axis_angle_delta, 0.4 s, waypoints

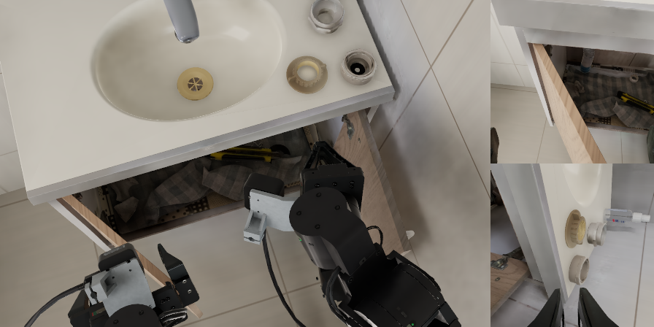R 262 -94 531, 88 -13 -46, 46 -5 89, 13. L 189 176 459, 83 17 -53, 21 -98 2, 98. Camera 43 52 1245, 31 -7 -95, -22 -98 0

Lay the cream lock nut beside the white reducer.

done
